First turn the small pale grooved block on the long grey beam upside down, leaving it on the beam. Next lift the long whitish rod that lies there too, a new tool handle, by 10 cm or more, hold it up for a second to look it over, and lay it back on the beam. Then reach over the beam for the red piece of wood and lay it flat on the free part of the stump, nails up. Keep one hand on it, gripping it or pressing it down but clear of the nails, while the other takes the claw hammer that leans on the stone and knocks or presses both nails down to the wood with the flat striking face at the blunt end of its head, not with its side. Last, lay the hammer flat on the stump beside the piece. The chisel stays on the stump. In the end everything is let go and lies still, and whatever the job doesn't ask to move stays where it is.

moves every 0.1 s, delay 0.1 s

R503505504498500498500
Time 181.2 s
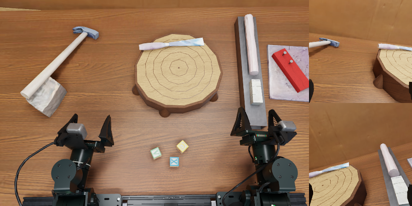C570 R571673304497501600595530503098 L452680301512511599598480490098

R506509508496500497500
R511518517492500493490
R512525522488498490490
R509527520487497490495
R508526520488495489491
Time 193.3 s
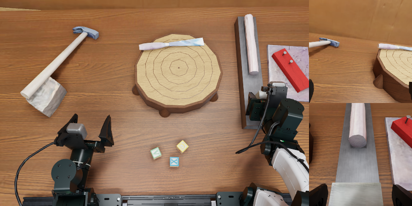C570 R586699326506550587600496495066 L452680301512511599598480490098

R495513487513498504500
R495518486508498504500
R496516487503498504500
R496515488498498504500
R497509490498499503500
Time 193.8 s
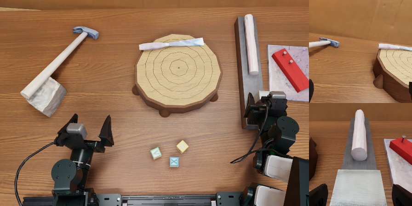C570 R586699325505530595600498495066 L452680301512511599598480490098

R498505492
R498506492
R498507491
R498504494
R499501497
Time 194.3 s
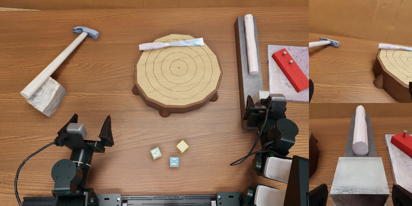C570 R585701323504531595600499496066 L452680301512511599598480490098

hold
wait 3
R500498500
hold
hold
hold
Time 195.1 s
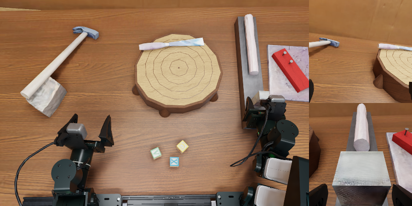C570 R585701323503531595600500496066 L452680301512511599598480490098

hold
hold
hold
R500500500500500500460
R500500500500500500460
R500500500500500500474
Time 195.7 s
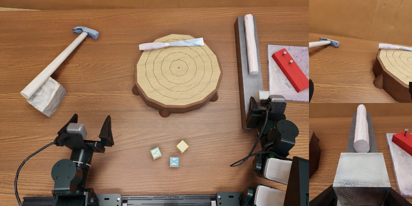C570 R585701323503531595600500496037 L452680301512511599598480490098

R500500500500500500488
R500500500500500500489
R500500500500500500489
R500496500496500500490
R500491500492500500490
R501485502487500500490
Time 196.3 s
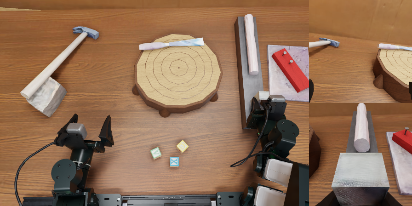C570 R585701322503535594600501496030 L452680301512511599598480490098

R502482504483500499490
R503482506482499498490
R503484508482499496490
R503485510482498495490
R503486511482498495490
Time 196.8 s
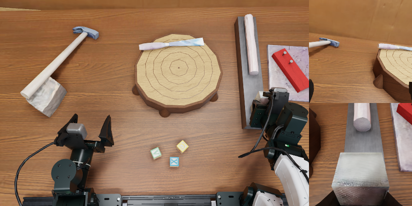C570 R584700319501563577600505495030 L452680301512511599598480490098

R504489511481498496490
R503491510480498496490
R503492510480498496490
R503492511480497496490
R503495510480497496490
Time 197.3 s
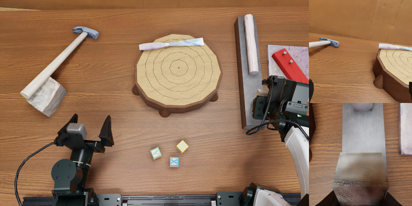C570 R585700319499587549600505494030 L452680301512511599598480490098

R503498510479497497490
R502501509479497497490
R503502509479497497490
R502503508479497497490
R502504508478497498490
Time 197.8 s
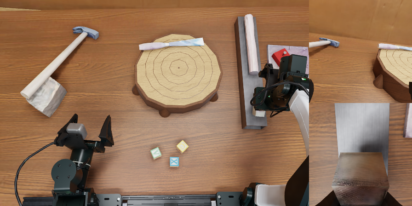C570 R585702318498599516600503494030 L452680301512511599598480490098

R502505508478497498490
R502505508478497498490
R502506507478497498490
R501507506478498498490
R501509506483498498490
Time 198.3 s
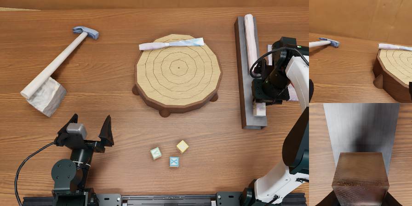C570 R585704318496599485600503494030 L452680301512511599598480490098

R501510506489498498490
R501509505493498498490
R500507504494498499490
R500508503495498499490
R500509503497498499490
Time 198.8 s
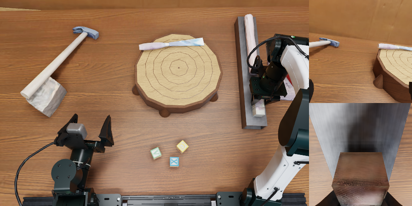C570 R585708319496596472600502494030 L452680301512511599598480490098

R500509503497498498490
R500508503498498498490
R499507502497498499490
R499506501497498499490
R499506502498498499490
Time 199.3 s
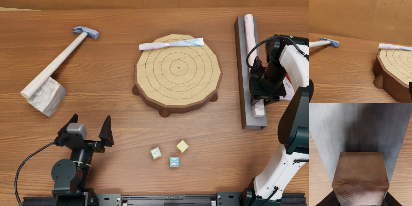C570 R585708319496596471600502494030 L452680301512511599598480490098

R499505502498498499490
R499505501497498499490
R499504502498498499490
R500502504
R500502503
R500501502
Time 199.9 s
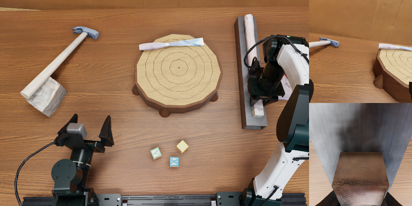C570 R585709319498595469600501495030 L452680301512511599598480490098

hold
hold
hold
hold
R500501500500500500533
R500501500500500500533
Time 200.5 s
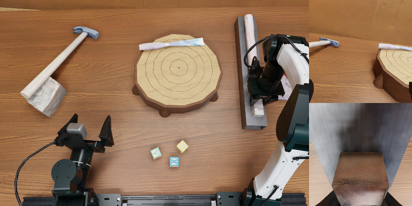C570 R585710319498595469600501495042 L452680301512511599598480490098

R500500500500500500519
R500497500
R500497500
R500497500
R500488501504500500500
R500480503507500500500
R500465510515499499500
R501451516522499499500
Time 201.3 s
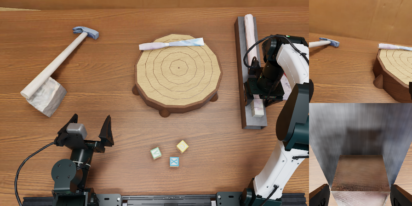C570 R585708320498596472600501495062 L452680301512511599598480490098

R501455527526499499500
R501467535527499500500
R501482540526499501500
R499488539524499502500
R497491521515499502500
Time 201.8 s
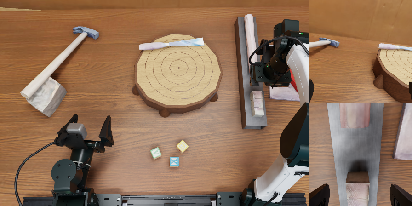C570 R587698336503600507600498496062 L452680301512511599598480490098

R496493518514499502500
R497495525517499502500
R496494518514499502500
R495494517514499503506
R495494525518499503506
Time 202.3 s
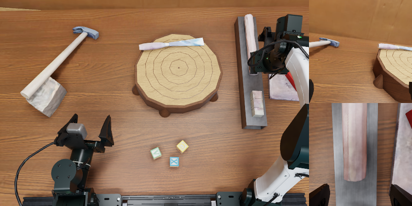C570 R588697350504595532600497496065 L452680301512511599598480490098

R495494518514499503500
R494495516513499503500
R495495520515499503500
R495495518513499503500
R494498512510499503500
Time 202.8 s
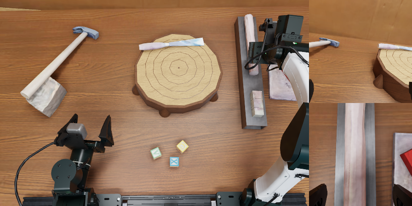C570 R589694364504583555600497496067 L452680301512511599598480490098

R494501511509500503500
R494503509507500503500
R495506506505500503500
R496508504504499503500
R496512501501499504500
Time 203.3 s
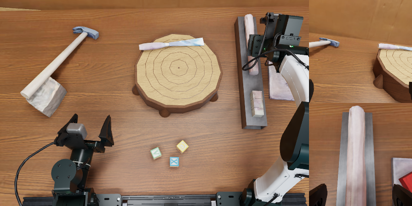C570 R589691371505574567600497496067 L452680301512511599598480490098

R495514500500499504500
R496514501501499504500
R496515501501500503500
R496517500500500503500
R496517498498500503500
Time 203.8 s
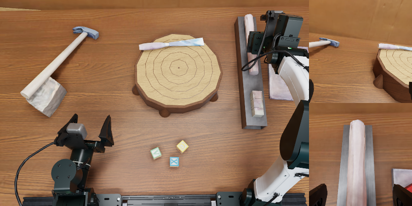C570 R589690374505569573600497496067 L452680301512511599598480490098

R496517495497500503500
R497515494497500503500
R497515494497499503500
R497515494496499503500
R497514494497499503500
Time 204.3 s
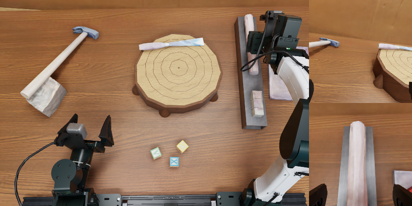C570 R588691375504569572600497496067 L452680301512511599598480490098

R497512495497500503500
R498508496
R499503499
hold
hold
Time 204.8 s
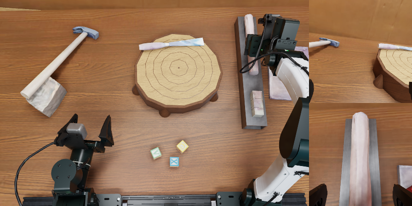C570 R587694373503570571600500496067 L452680301512511599598480490098

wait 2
R501508503
R500515507499499500500
R500527513498499500500
R499532518498499499500
R499518516
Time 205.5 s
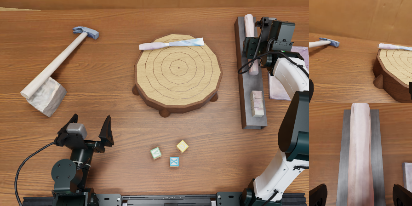C570 R587703374502573568600501497067 L452680301512511599598480490098

R499505518502498499500
R499495523505498498500
R499495520504499498500
R499494514503499498500
R499493510503499499500
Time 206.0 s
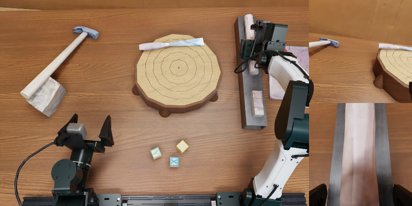C570 R587710378501575566600501497067 L452680301512511599598480490098

R499493509503499499500
R499493509503499499500
R498493508502499499496
R499494507
R498494505
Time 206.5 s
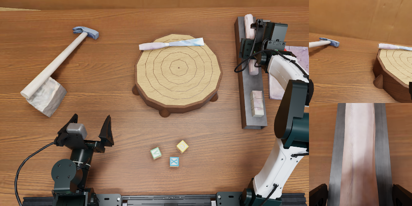C570 R587710379501574567600501497064 L452680301512511599598480490098

R500494503
R501495502
R501496501
R501497500
R501498500
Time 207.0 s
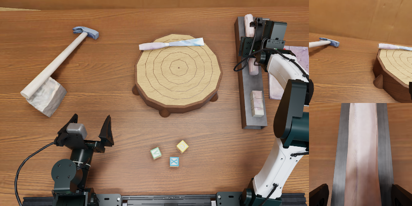C570 R587709380501573568600501498064 L452680301512511599598480490098

R501498500
hold
hold
R501499500500500499492
R501499500501500499492
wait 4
R501499499500500500462
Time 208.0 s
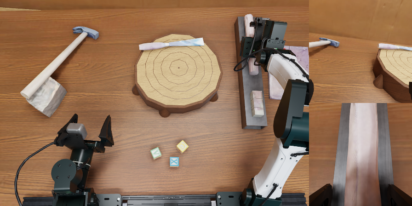C570 R587709380501573568600500498056 L452680301512511599598480490098

R500500499500500500462
R500500499500500500483
R500500499500500500489
R500500499500500500489
R500500499500500500489
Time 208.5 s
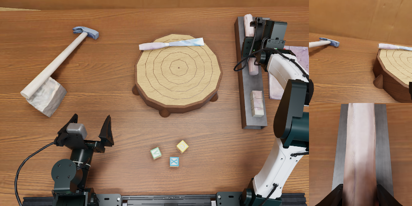C570 R587709380502573568600500498030 L452680301512511599598480490098

R500490499
R500481498
R500458499
R500437500
R500418506505500500490
R501425512509500499490
R501418513511500499490
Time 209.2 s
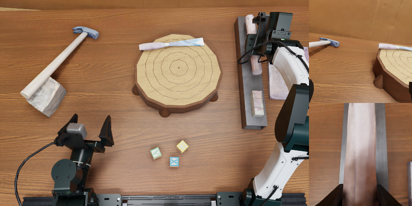C570 R587697378501578563600500498030 L452680301512511599598480490098

R501430508508500499490
R501437506507500500490
R501449507508500499490
R501459505508500499490
R501468504507500500490
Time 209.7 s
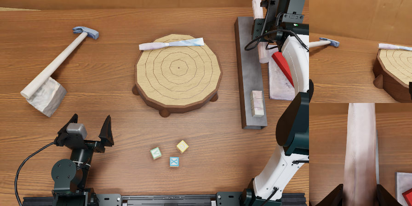C570 R587684379501577564600500498030 L452680301512511599598480490098

R501471503506500500490
R501471503506500500490
R500471503506500500490
R500473503506500500490
R500480502505500500490
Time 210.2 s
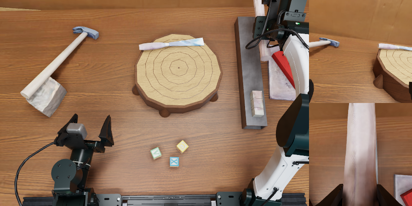C570 R587679380502575567600500498030 L452680301512511599598480490098

R499491501
hold
R499504501
R500504501
R500504501
R500504501
R500504501
R500504501
R500504501
R500504500
R500504500
R500504500
R500504500
R500504500
R500504500
R500504500
R500504500
R500504500
R500504500
R500504500
R500504500
R500504500
R500503500
R500503499
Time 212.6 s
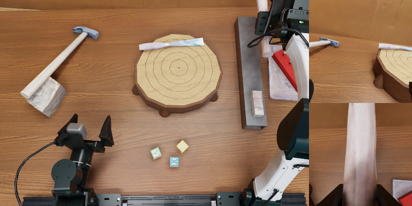C570 R587676380501573569600500498030 L452680301512511599598480490098

R501502499
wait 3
R500512500
R500522500
R500537498
R499547496496500500490
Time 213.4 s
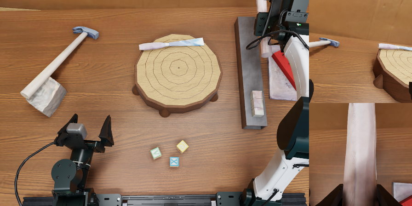C570 R587679381502571570600500498030 L452680301512511599598480490098

R500551496496501500490
R500550495496501500490
R501545495497501500490
R501537495497501500490
R500530496
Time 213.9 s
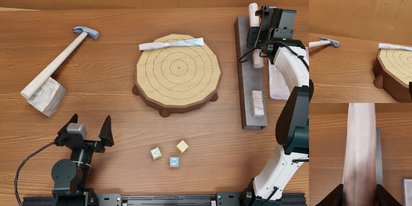C570 R587698381501572569600500498030 L452680301512511599598480490098

R501524496
R501517497
R501515496
R501514497
R501515497
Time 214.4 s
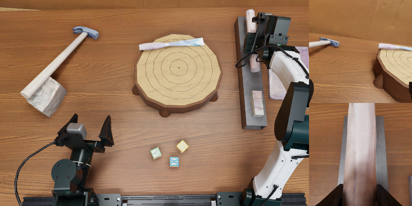C570 R587704381501572569600500498030 L452680301512511599598480490098

R501516496
R501516496
R500515496
R501513496
R500511496
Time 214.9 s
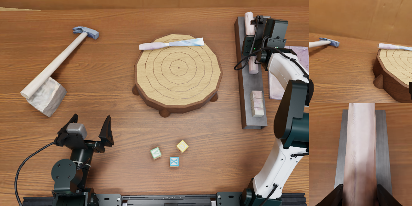C570 R587707381501572569600500498030 L452680301512511599598480490098

R500508496
R501507497
R501507497
R501507497
R500507497
R500506497
R501506497
R500506497
R500506497
R500506497
R500504498
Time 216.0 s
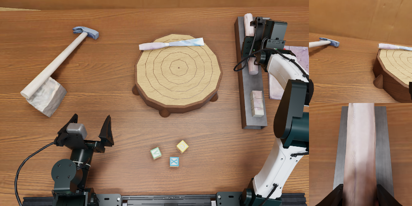C570 R587708381501572569600500498030 L452680301512511599598480490098

R499503498
R500503498
R500503498
R500503498
R500503498
R500503498
R500503499
R500503499
R500502499
R500502499
R500502499
R500502499
R500502499
R500502499500501500539
R500502499500501500539
R500498501501500500522
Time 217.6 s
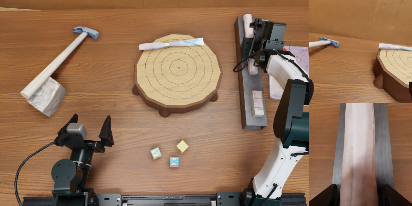C570 R588710380503573568600499496067 L452680301512511599598480490098

R498497501
R497498501
R498497502
R498488499
R498479497
R499460491
R501440487
R513437486507495500505
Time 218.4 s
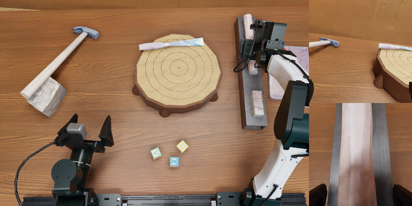C570 R587709376503577563600500496068 L452680301512511599598480490098

R524435489513492500505
R526445489512491500500
R531461484511490499506
R530470482510487499506
R533473480511485499500
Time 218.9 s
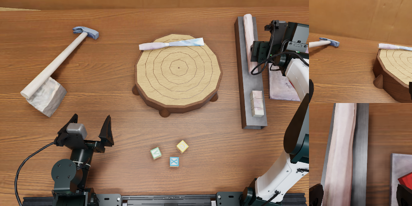C570 R596701367496576565600502504078 L452680301512511599598480490098

R526467489512487498500
R524467490514486498505
R525468488515485498505
R531472483515484498500
R525471489513487498500
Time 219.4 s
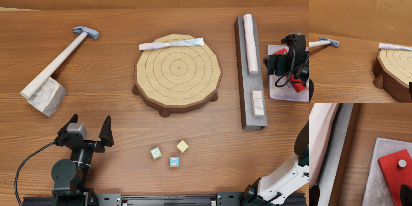C570 R607703359487573567599505514082 L452680301512511599598480490098

R522475490514487497500
R523482488513486498500
R529489483512485499500
R524491487510488499500
R522493491511488499505
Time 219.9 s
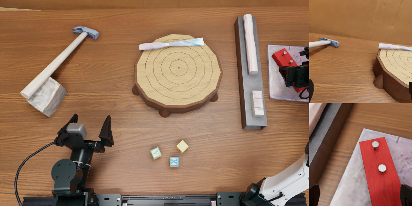C570 R620705350477568570596505527082 L452680301512511599598480490098

R521488494512488498505
R525488494512489498500
R526485497512490497500
R523481500513491496500
R518478503512493496500
